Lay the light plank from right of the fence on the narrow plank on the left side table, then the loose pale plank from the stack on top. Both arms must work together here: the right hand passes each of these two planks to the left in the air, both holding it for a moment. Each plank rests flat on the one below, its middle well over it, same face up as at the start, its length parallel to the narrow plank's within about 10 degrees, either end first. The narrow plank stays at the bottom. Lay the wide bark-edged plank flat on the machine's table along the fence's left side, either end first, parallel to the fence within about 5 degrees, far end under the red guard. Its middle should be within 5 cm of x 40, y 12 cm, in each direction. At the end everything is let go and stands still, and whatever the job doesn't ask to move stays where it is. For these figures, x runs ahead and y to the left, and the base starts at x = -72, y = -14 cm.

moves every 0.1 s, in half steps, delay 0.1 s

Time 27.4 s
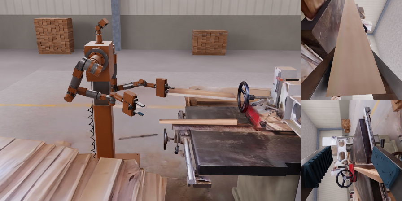C520 R487673669573516434490599513057e356660736 L551679802582500442501400501022e417697865 E500548

R474512464504514504500e504508496 L538508524e534492530
R467516454506518504500e504514492 L548512537502498500490
R449528427508524506500 L575516553500496498490
R439538421512528506500 L587520563502494500490
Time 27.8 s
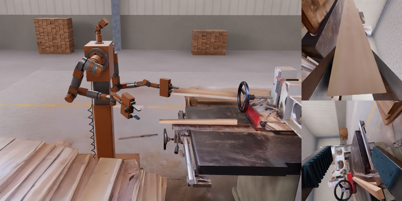C520 R482676661565521427488598518057e358661736 L559681807582499443501400502022e424695873 E500548

R437540423512528506500e514516494 L585518561
R437540421512528506500e512530478 L585518561500496500490
R441538423510526506500 L577526557
R441540425510526504500 L567532549504496500490
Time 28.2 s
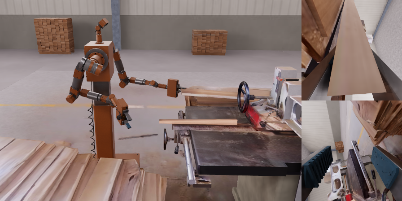C520 R466686642545533417489594531057e362664736 L580686822585499447501400503022e444682892 E500548

R437540423512528504500e522540468 L546544535e566440537
R439540423512528506500e519552450 L526554516502500502490e548460513
R443536421510526506500 L514552506
R441538421510526504500 L510546506
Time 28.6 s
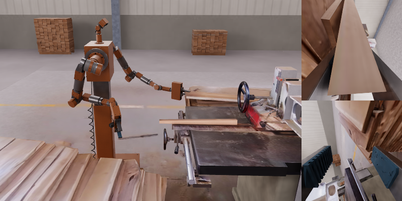C520 R454694627527541413491591540057e367671731 L588695828586501449501400501022e458670901 E500548

R443534427510524504500e523548442 L506538504
R449532435510522504500e519548434 L504530504
R467520452506516504500 L504524502e496512484
R480512472502510502500 L502522502e492516484
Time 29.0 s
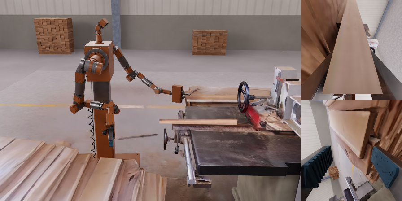C520 R440702611507549413497587549057e373680721 L590703829586500449500400499020e462669898 E500548

R492506486 L500512502
Re496504490 L500506502
Re494502492 L500504502
L500504504
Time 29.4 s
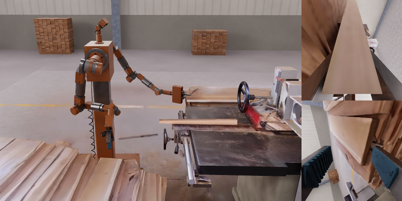C520 R439703608504550413498587550057e375682718 L590703829586499449499400500020e461670896 E500548

L500506504
hold
hold
R500512496504500500532
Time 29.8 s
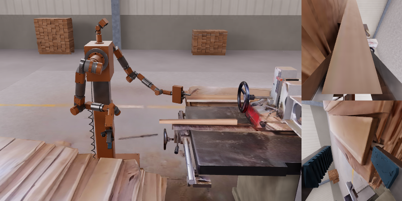C520 R439703608504550413498587550057e374683718 L590703829586499449499400500020e461670896 E500548

R500524492508498500532
R500516494504498500522
R500516494504500500509
R502524492506500502500
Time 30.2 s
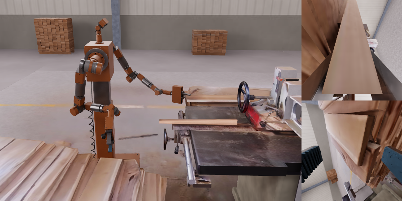C520 R439707607505553416498585553089e375683716 L590703829586499449499400501020e461670896 E500548

R502524490506500502500
R502526490506500500500
R502526488506500500500
R502524488506498500500
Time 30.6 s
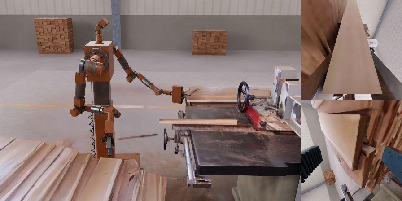C520 R439713605505558418497582557089e375685713 L590703829586499449499400501020e461670896 E500548

R502524490506498500500
R500526490506500502500
R502526490506500502500
R502524490508500500500
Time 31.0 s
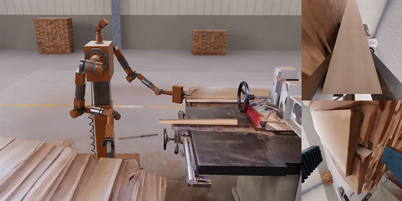C520 R440718603505562421496579561089e376686710 L590703829586499449499400501020e461670896 E500548

R502524490508500500500
R502516492
R500518496
R500526498502500500500
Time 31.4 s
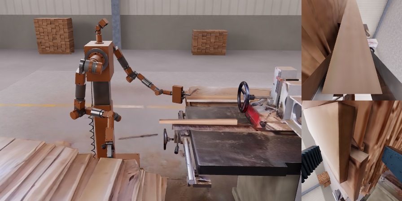C520 R440722602505565424496576565089e377688707 L590703829586499449499400501020e461670896 E500548

R500518500
R500514500
R500518502
R498516502500500500495
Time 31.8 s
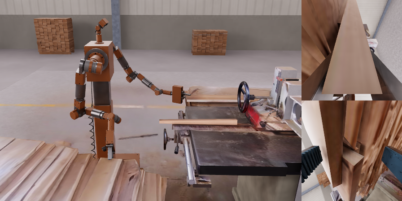C520 R441727601505565425496576565089e377688707 L590703829586499449499400501020e461670896 E500548

R498508500500500500495
R500504502502500500494
R500504502502500500494
R500504500500500502494
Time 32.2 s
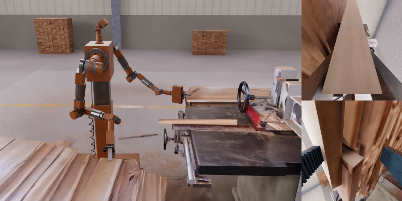C520 R441727601506565424496576565085e377688707 L590703829586499449499400501020e461670896 E500548

R500504502500500500494
R500504502502500500494
R498504502502500500494
R498504504500500500494
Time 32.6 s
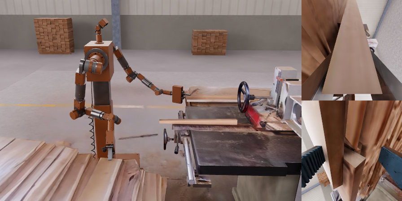C520 R441726600506564424495576564079e377688706 L590703829586499449499400501020e461670896 E500548

R498506506500500500494
R500508518502502500494
R502510528502502500494
R502510526502500500494
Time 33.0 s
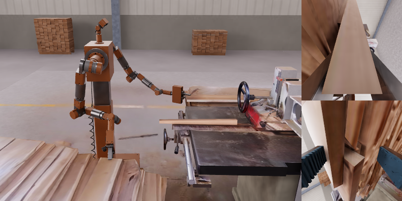C520 R441726601505564423495577564075e377687707 L590703829586499449499400501020e461670896 E500548

R500510528502500500507
R502508530
R502508526
R500506528
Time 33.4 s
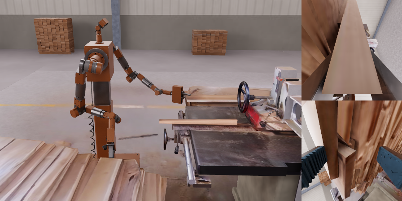C520 R441728608505565424495576564074e376685712 L590703829586499449499400501020e461670896 E500548

R502500528
R502502524500500500507
R504502524
R504502526
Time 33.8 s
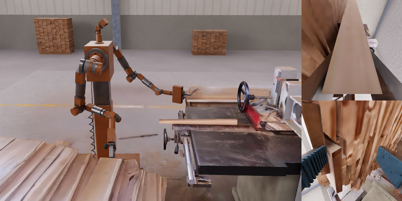C520 R441729613505565424496576565071e375683717 L590703829586499449499400501020e461670896 E500548

R502502522502500500507
R502496522e488496500
R502490522e486496498
R500482516496500500507
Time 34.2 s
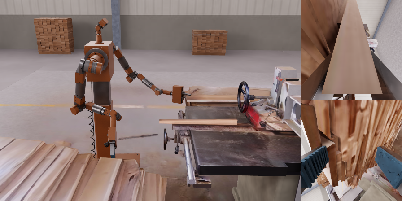C520 R441728619505566425496575566069e374682720 L590703829586499449499400501020e461670896 E500548

R496476508492500500500
R496482506494500500500
R494482508488500498507e472492496
R490480510480500498500e458486496
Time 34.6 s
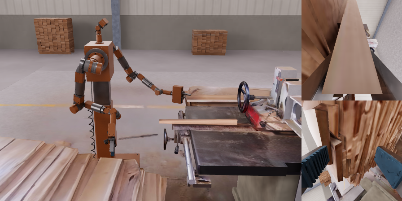C520 R441723620505561421497579561067e372680721 L590703829586499449499400501020e461670896 E500548

R492486510484498500500
R492490508490500502507
R494490506490500500500
R498496504494500500500e482500488
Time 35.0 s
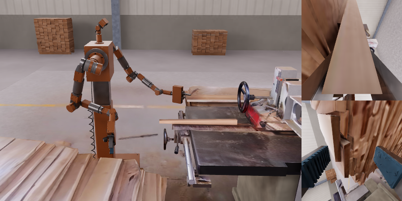C520 R439719622505552415497585552064e366677721 L590703829586499449499400501020e461670896 E500548

R498502502500500500507e490504486
hold
hold
R500500500500500500507
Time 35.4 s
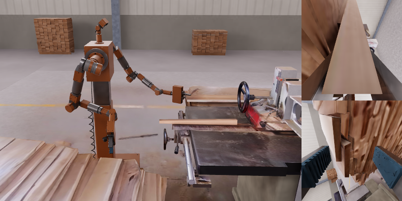C520 R438720622505551414497586551062e364677720 L590703829586499449499400501020e461670896 E500548

hold
hold
R500502500500500500507
hold
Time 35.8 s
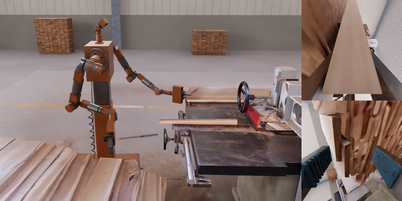C520 R438719622505551414497586551060e364677720 L590703829586499449499400501020e461670896 E500548

hold
hold
R500502488502500500530
R502504478504500500530
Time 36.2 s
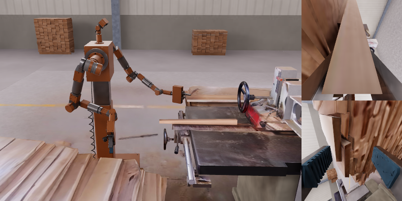C520 R438720622505551414497586551063e364677719 L590703829586499449499400501020e461670896 E500548

R502502482504500500521
R502502480504500502508
R500504474504500502500
R502504472504500500500e506516472
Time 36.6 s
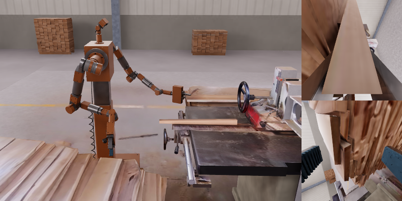C520 R439721618505555416496584554089e366679716 L590703829586499449499400501020e461670896 E500548

R502504472506500500500
R502502470
R502502472504500500500
R500502482
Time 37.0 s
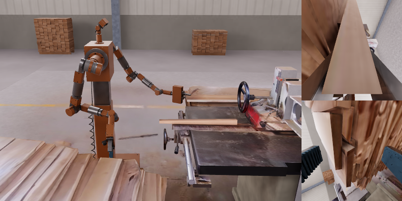C520 R439722612505558419496582558089e368683711 L590703829586499449499400501020e461670896 E500548

R502502480504500500500
R502506476506500500500
R502502472504500500500
R502502472504500502500
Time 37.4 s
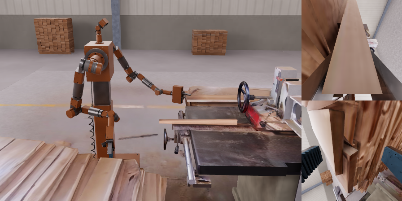C520 R439723607505561421496579561089e370685707 L590703829586499449499400501020e461670896 E500548

R502502472506500502500
R502502480
R502510486
R500522488502498500500
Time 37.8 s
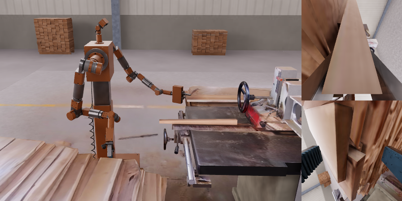C520 R440723603504564423495577563089e372688702 L590703829586499449499400501020e461670896 E500548

R500524494
R500520500
R498516502500502500495
R500510502500502500495
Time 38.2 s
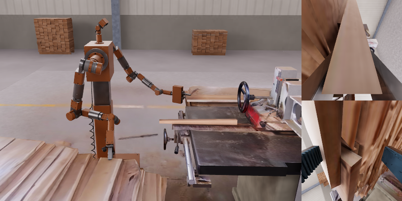C520 R440727601505564423495577564088e372688701 L590703829586499449499400501020e461670896 E500548

R500504500500500500494
R498504500502500500494
R500504500500500500494
R500502500500500500494
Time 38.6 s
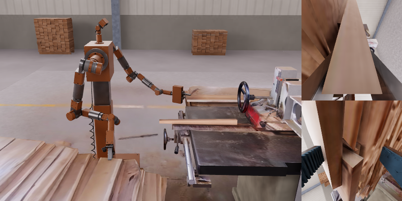C520 R440727601505563423496577563082e372688701 L590703829586499449499400501020e461670896 E500548

R498504502502500500494
R498504502500500500494
R500506504500500502494
R500508508502500500494
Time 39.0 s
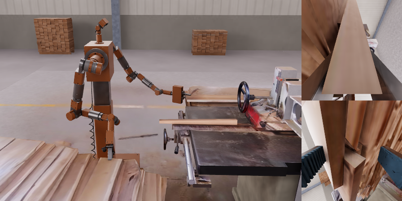C520 R441726600506563422495578562077e372688701 L590703829586499449499400501020e461670896 E500548

R500508518502500500494
R500508528502500502494
R502508526502500500507
R502510526
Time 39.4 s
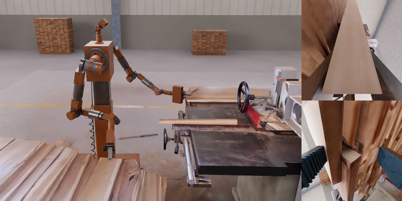C520 R441726603506562422495578562074e372687703 L590703829586499449499400501020e461670896 E500548

R500508530e504492532
R500508528e504492530
R502510530
R502502526500500500507
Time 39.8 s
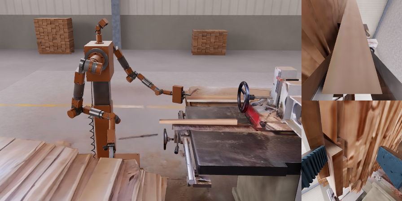C520 R441729610505565424495576564073e371685709 L590703829586499449499400501020e461670896 E500548

R502502526
R502502526
R502502526500500500507
R502502524
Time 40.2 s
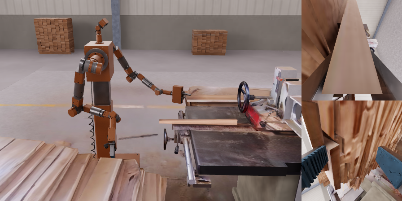C520 R441729615505564424495577564071e371684712 L590703829586499449499400501020e461670896 E500548

R502498522
R502494522500500500507
R502496516
R498488508
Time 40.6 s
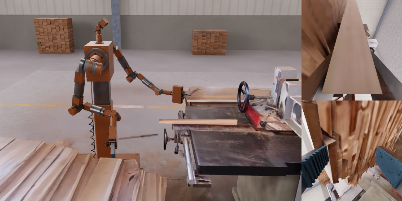C520 R442728620505564423495577564068e371682716 L590703829586499449499400501020e461670896 E500548

R496478506496500500507
R498474506
R494476508488500500500
R490478510480500498507e468486500
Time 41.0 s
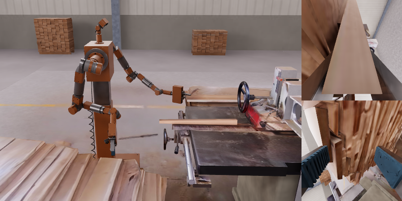C520 R441723621505561421496579561066e369680718 L590703829586499449499400501020e461670896 E500548

R488486512484500500500e468488494
R492490510488500500500
R492488508490500500507
R496496506
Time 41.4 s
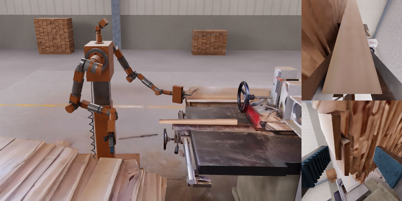C520 R439719623506552415497585552064e364678719 L590703829586499449499400501020e461670896 E500548

hold
R500500500500500500507
hold
hold
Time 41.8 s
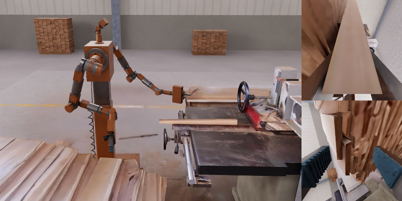C520 R439718623506550414496587550061e363677719 L590703829586499449499400501020e461670896 E500548

R500502500500500500507
R500504488502500500528
R500506478504500500529
R502502482502500500520
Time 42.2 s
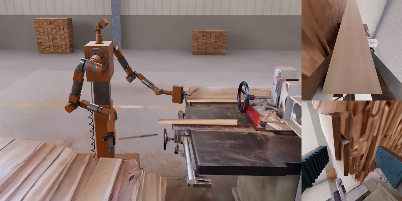C520 R439720623506552415496586552074e364677718 L590703829586499449499400501020e461670896 E500548

R502502482502500500508
R500506476506500500500
R500504472506500500500
R502504472506500500500
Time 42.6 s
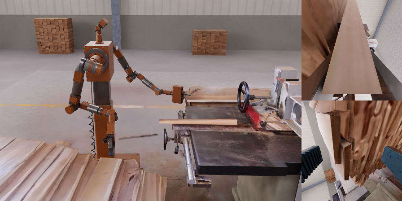C520 R439721618506555416496584555088e365680715 L590703829586499449499400501020e461670896 E500548

R502504472
R502502474504500500500
R502504474506500500500
R502504472506500500500
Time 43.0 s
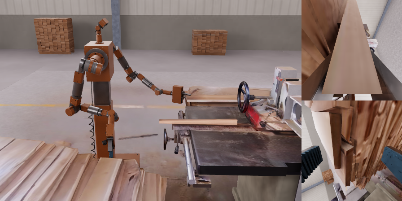C520 R439722613506558419496581558088e367683711 L590703829586499449499400501020e461670896 E500548

R500504472504500500500
R500504472504500500500
R500504472506502502500
R502502474
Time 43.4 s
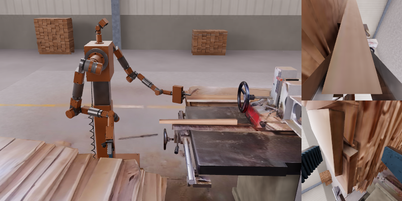C520 R439723607505562422495579562088e369685706 L590703829586499449499400501020e461670896 E500548

R504508476502500500500
R502516478504500500500
R500512484
R500516494
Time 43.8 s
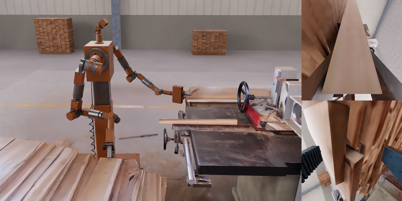C520 R440725602504564423496577564088e372688701 L590703829586499449499400501020e461670896 E500548

R500524502
R498522502502500500495
R500516500502500500495
R500508500500500500494
